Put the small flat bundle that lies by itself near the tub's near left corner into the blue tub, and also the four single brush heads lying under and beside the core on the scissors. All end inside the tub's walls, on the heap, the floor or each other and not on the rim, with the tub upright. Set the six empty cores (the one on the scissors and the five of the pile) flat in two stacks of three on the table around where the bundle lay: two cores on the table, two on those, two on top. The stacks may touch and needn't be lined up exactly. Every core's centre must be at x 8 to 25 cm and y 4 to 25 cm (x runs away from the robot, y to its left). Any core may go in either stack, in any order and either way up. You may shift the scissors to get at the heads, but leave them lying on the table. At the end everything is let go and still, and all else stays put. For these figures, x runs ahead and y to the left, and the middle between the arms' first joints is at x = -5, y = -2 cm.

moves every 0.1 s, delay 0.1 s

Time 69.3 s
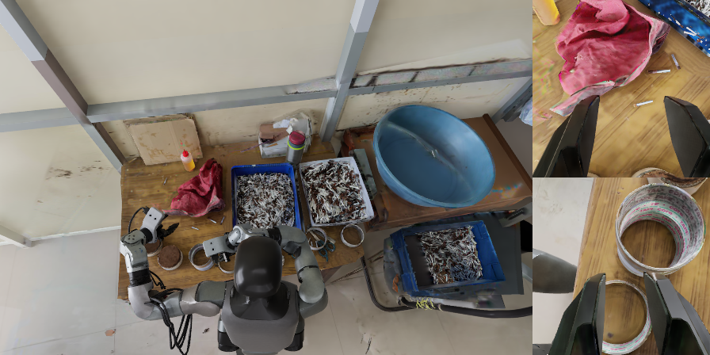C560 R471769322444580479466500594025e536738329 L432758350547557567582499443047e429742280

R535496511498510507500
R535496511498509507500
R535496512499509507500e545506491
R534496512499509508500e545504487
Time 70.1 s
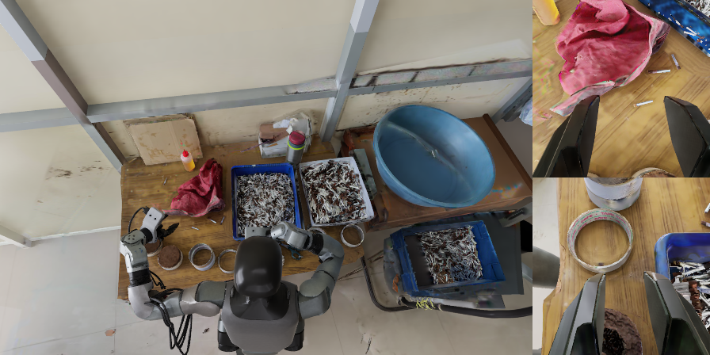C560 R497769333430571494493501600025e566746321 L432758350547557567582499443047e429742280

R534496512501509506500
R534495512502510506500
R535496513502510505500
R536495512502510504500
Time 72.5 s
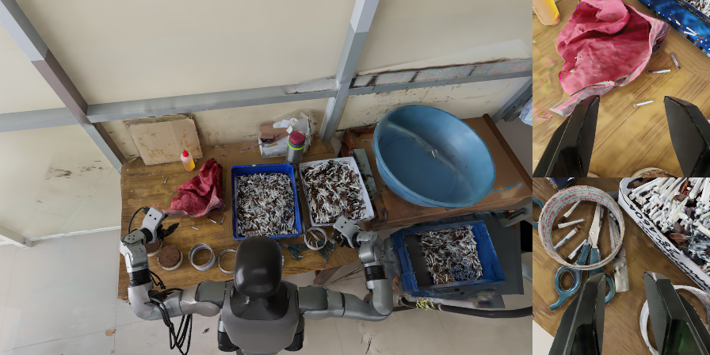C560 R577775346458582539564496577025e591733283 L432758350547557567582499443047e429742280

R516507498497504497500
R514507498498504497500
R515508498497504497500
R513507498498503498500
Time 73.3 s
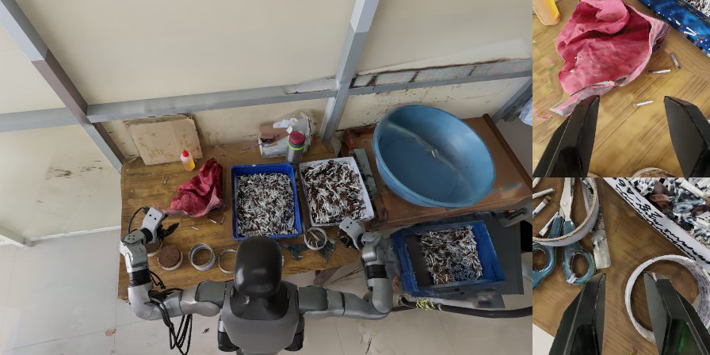C560 R584780346465586538569495573025e591734284 L432758350547557567582499443047e429742280

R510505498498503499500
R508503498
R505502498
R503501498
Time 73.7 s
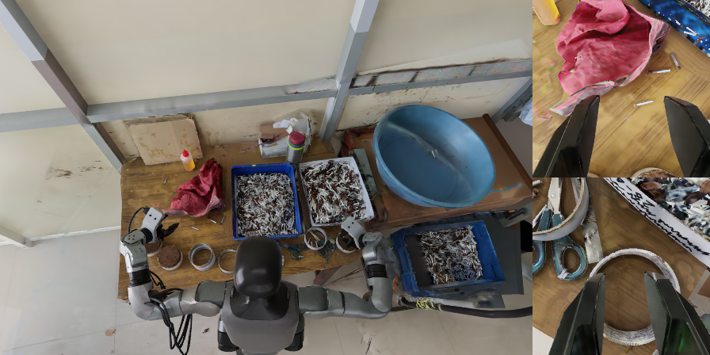C560 R586781347467586539571495571025e591734284 L432758350547557567582499443047e429742280

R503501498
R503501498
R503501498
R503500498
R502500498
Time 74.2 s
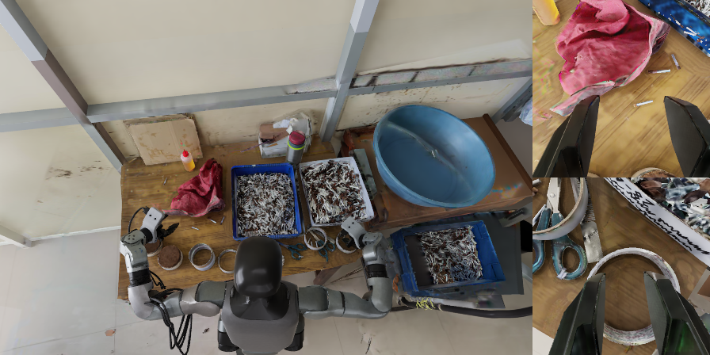C560 R586781347467586538571496571025e591734284 L432758350547557567582499443047e429742280

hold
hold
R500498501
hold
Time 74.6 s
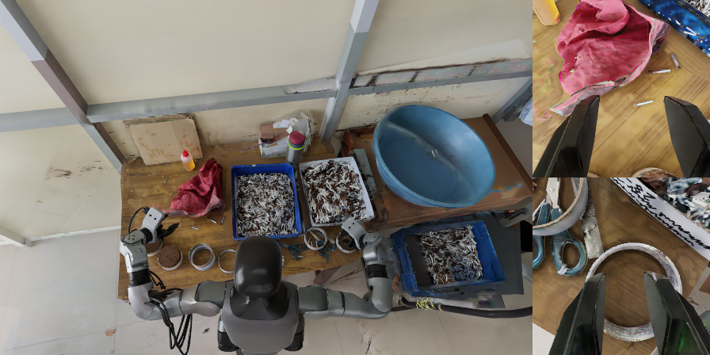C560 R586781346468587538571496570025e591734284 L432758350547557567582499443047e429742280

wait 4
R496501493500494500500
R493502487500489500500
R490504482501484499500
R489506481502482499500
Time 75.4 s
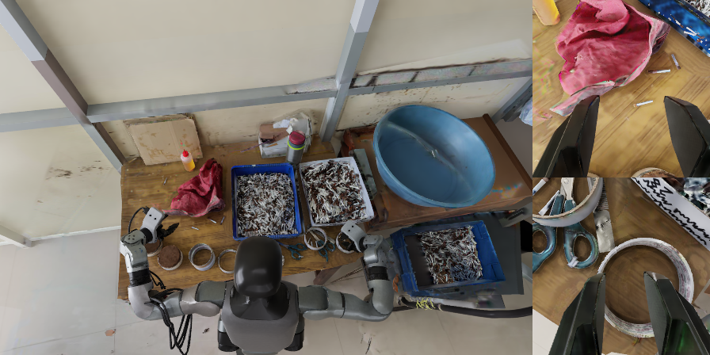C560 R585782343465587535566497575025e591734282 L432758350547557567582499443047e429742280

R492516488502487499500
R494525495502492500500
R498524498
R500520496
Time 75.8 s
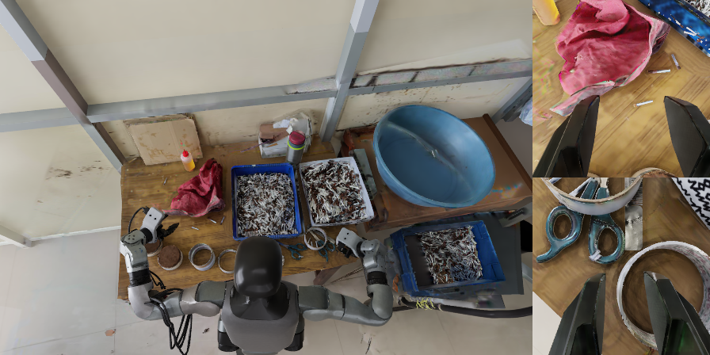C560 R582787339460586532554494584025e591736280 L432758350547557567582499443047e429742280

R501510497499500500475
R500506498499501500475
R500504498499501500487
R499504498
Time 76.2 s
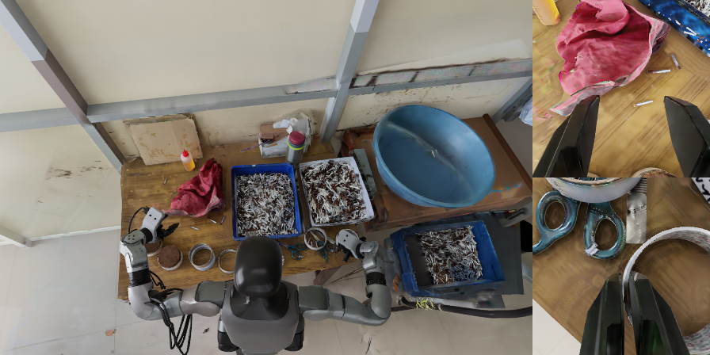C560 R583789339461587531554494584004e591737280 L432758350547557567582499443047e429742280

R499504498
R499504498
R499490498
R499476498
R499456500
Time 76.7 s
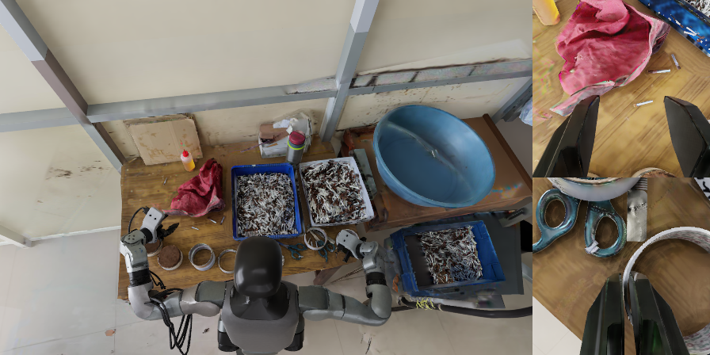C560 R583789338462587530554495584004e591736280 L432758350547557567582499443047e429742280

R497442504
R497457505503499502497
R497476505503499502497
R498492504
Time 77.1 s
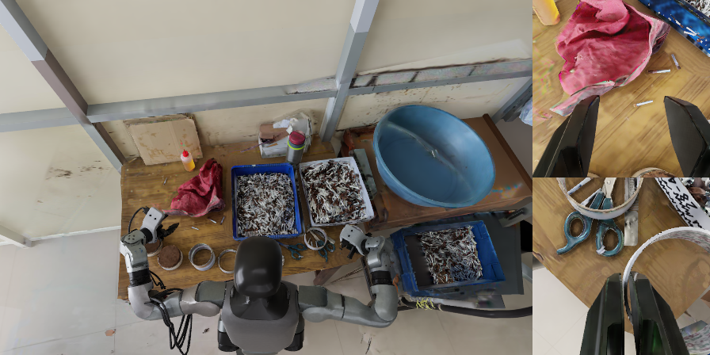C560 R583775338462587530554495584004e592729278 L432758350547557567582499443047e429742280

R500496502
R500497502
R500497502
R500498502
hold
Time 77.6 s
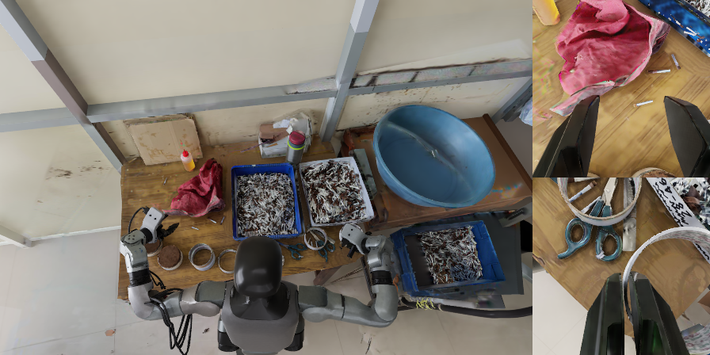C560 R583773338461587530554495584004e592729279 L432758350547557567582499443047e429742280

hold
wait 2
R489495500501497503497
R477489500503493506497
R466486501504489508497
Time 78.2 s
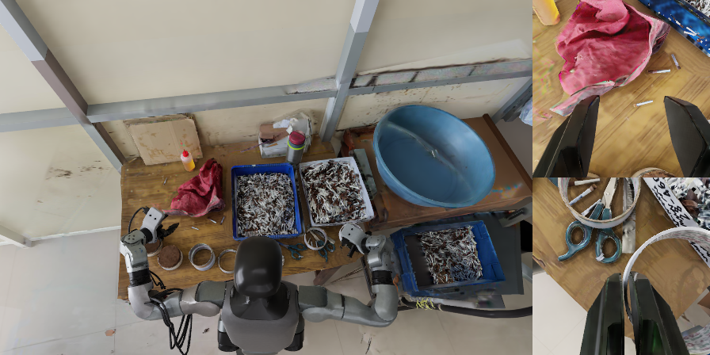C560 R581772339459586531553495585004e592729279 L432758350547557567582499443047e429742280

R461486501504487510497
R459488500503487510497
R457492499502487511497
R457496497501486511497e500498508
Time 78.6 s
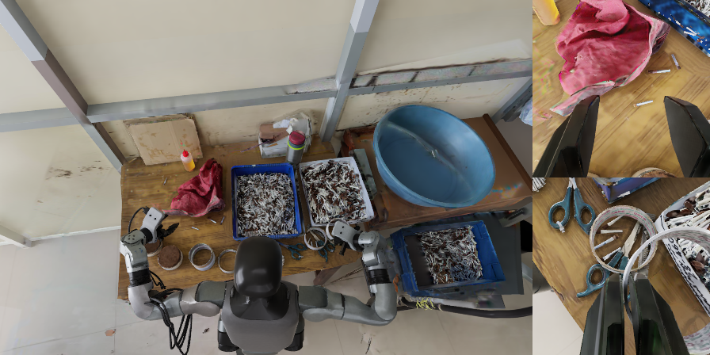C560 R569767340446579528540495591004e592729280 L432758350547557567582499443047e429742280

R457498498501486512497e500499511
R457500497500486511497
R456501498500487512497
R457503495498487511497
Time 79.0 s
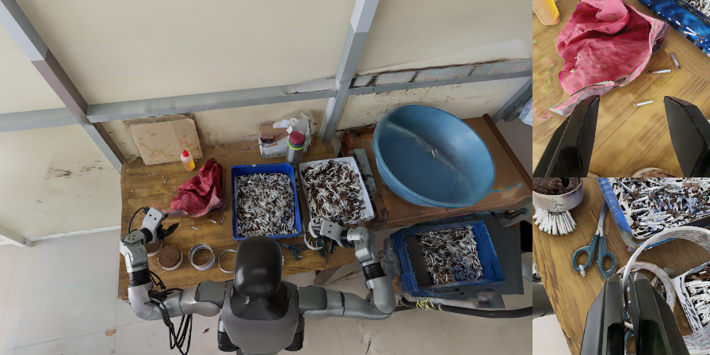C560 R554764340433571521525495597004e592730284 L432758350547557567582499443047e429742280

R457504495498487511497
R457505493497487509497
R458506492497487507497
R459506490497487504497
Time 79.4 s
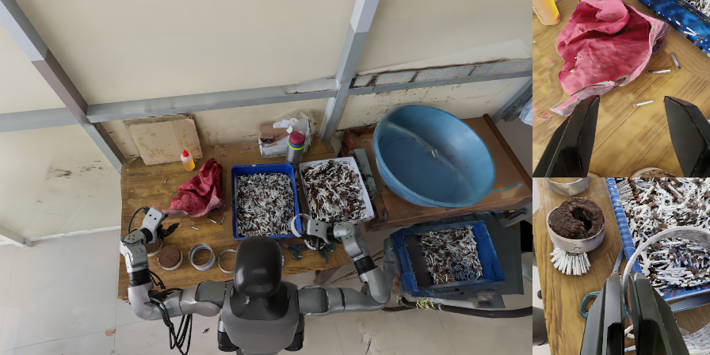C560 R540763340422562510511497599004e590734291 L432758350547557567582499443047e429742280

R459507489497486502497
R460507487497486500497
R460507485497486499497
R461508483497487496497
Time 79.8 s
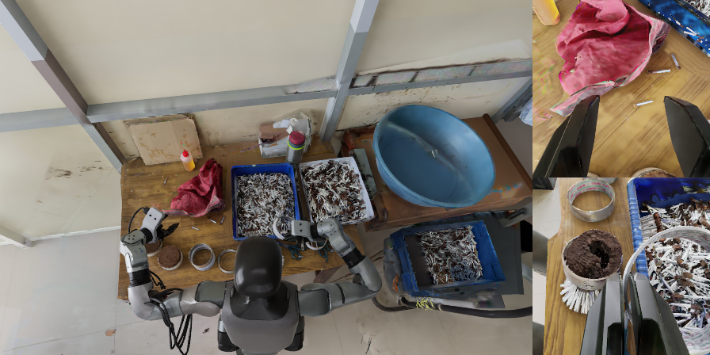C560 R526763338419559497495498600004e587739300 L432758350547557567582499443047e429742280

R461508482498487495497
R463508481499487492497
R464508480500487491497
R466509478501488489497
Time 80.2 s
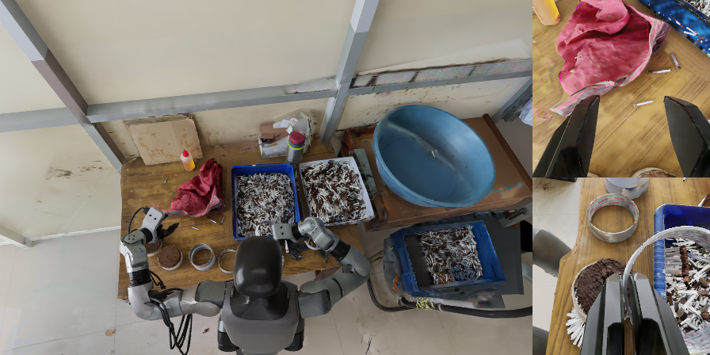C560 R512764333424563485480499598004e581741311 L432758350547557567582499443047e429742280

R467510477501488488497
R467510477502488487497
R467509477503488487497
R468509477504488487497
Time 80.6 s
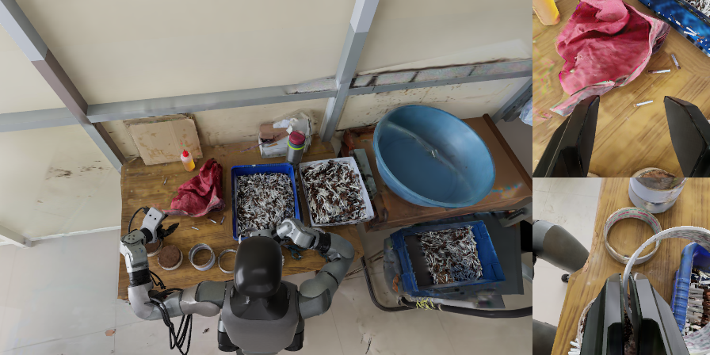C560 R499765326434572477465499594004e569740322 L432758350547557567582499443047e429742280

R469509477504488486497
R471513480504489487497
R472516482505490487497
R480524488504493490497
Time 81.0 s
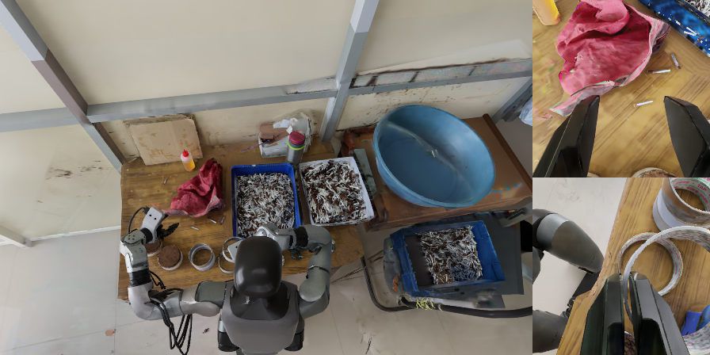C560 R488767317449581471451500587004e552737330 L432758350547557567582499443047e429742280

R487527494504496494497
R493527498503498497497
R495516497503497499497
R496513498503498499497
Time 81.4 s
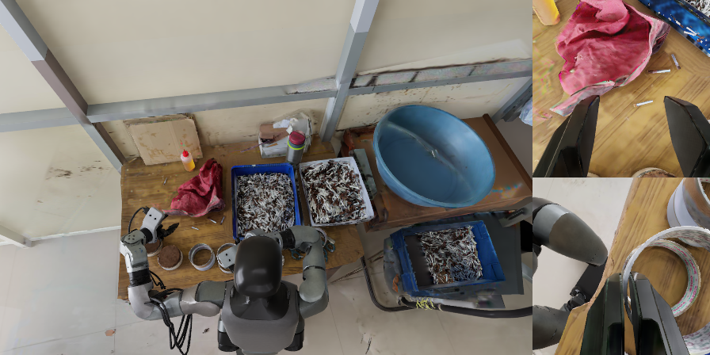C560 R484775315456585471448502585004e544738330 L432758350547557567582499443047e429742280

R497512499
R498513499
R497511498502497501497
R498509498502497501497
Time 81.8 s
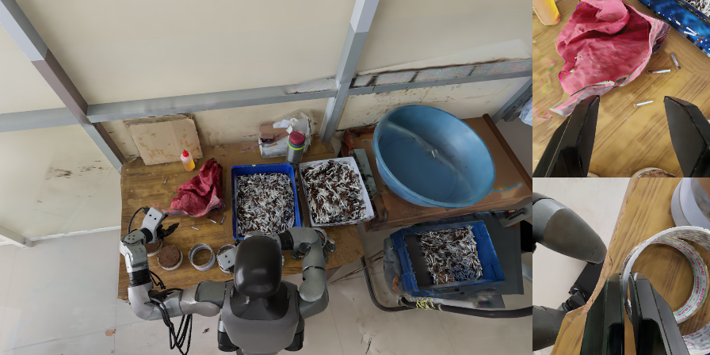C560 R484779315457586472448502586004e544740330 L432758350547557567582499443047e429742280

R498508499
R498507499
R498507499
R498507498
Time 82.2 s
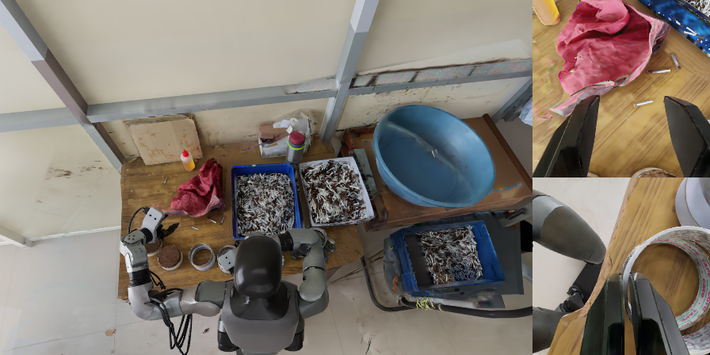C560 R484781315457586472448502585004e545741329 L432758350547557567582499443047e429742280

R498505498
R498503499
R498501498
R498501498
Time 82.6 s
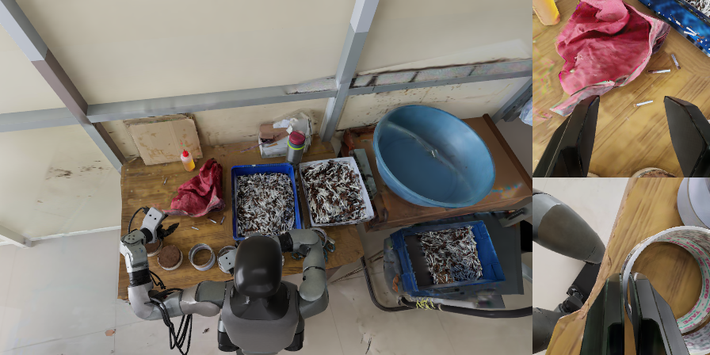C560 R483783315457586472448501585004e545742329 L432758350547557567582499443047e429742280

R498500498
R498500498
R498500498
R499500498
hold
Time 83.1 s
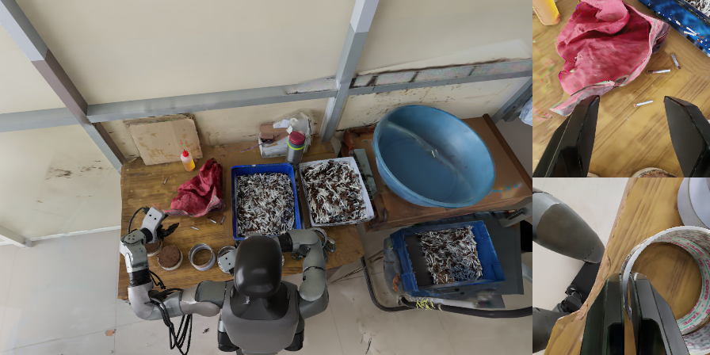C560 R483783315457586472447501585004e545742329 L432758350547557567582499443047e429742280

hold
hold
hold
R500500500500500500523
